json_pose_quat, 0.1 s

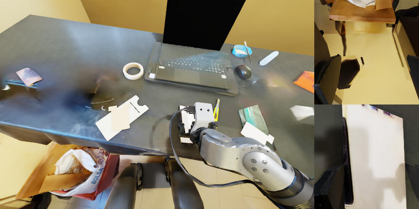R 242 -144 20, 49 -7 -87, -13 -99 1, 72. L 86 483 39, 6 32 -94, -98 20 0, 78. Camera 153 3 381, 45 -6 -89, -4 -100 5
{"right": {"position": [0.242, -0.144, 0.020], "rotation": [0.021, 0.965, -0.061, 0.256], "gripper": 0.072}, "left": {"position": [0.086, 0.483, 0.039], "rotation": [0.129, -0.623, 0.764, 0.107], "gripper": 0.078}}

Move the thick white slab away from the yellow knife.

{"right": {"position": [0.239, -0.139, 0.042], "rotation": [0.014, 0.966, -0.061, 0.252], "gripper": 0.060}, "left": {"gripper": 0.080}}
